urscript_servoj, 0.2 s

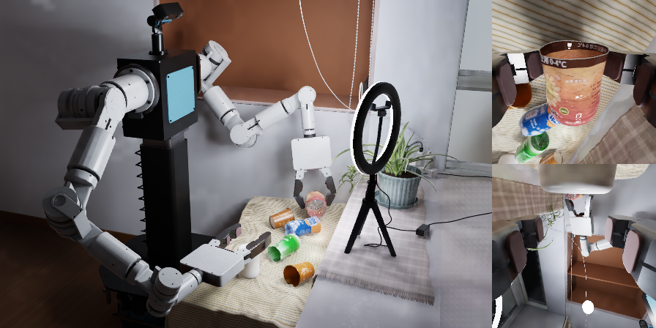R joints -84 39 67 -68 -27 -82 -118, 446 -244 146, 25 97 4, -97 25 1, 101. L joints 42 105 72 80 16 -115 84, 555 229 59, 16 -14 -98, 96 27 11, 70. Camera 935 -1682 943, -32 88 -34, 94 34 0
servoj([-1.4694, 0.6761, 1.1704, -1.1787, -0.4683, -1.4315, -2.0602]) # right
rq_move(0) # right
servoj([0.7413, 1.8301, 1.2599, 1.4005, 0.2861, -2.0055, 1.4722]) # left
rq_move(79) # left

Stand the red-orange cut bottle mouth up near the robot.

servoj([0.7391, 1.8592, 1.2305, 1.4046, 0.3358, -1.9951, 1.3136]) # left
rq_move(177) # left
